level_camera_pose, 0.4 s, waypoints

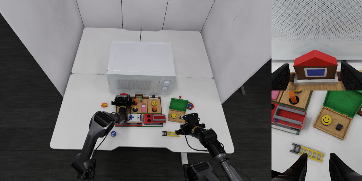R 300 880 307, -13 85 52, 97 0 25, 31. L -64 1023 575, -1 40 91, 100 1 1, 70. Camera 1073, 2 85 52, 100 -2 0
R575720327487585552597500525031 L484756394499540591600501501070

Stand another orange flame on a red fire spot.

R575720327487585552597500525032 L482748386506552585598479506070
